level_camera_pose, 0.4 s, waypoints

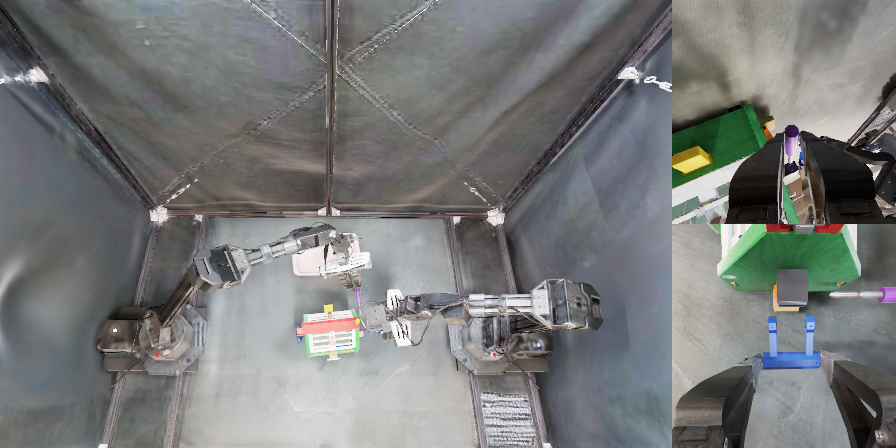R 157 1153 237, -43 90 -4, -11 -1 99, 45. L 91 1145 340, 39 80 -46, 92 -38 12, 10. Camera 1243, 2 90 44, 100 -3 0
R539788309457590496489499599045 L523786335539580454592462512010

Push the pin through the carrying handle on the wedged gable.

R538788309458590496489499599001 L523786335539580455592462512000
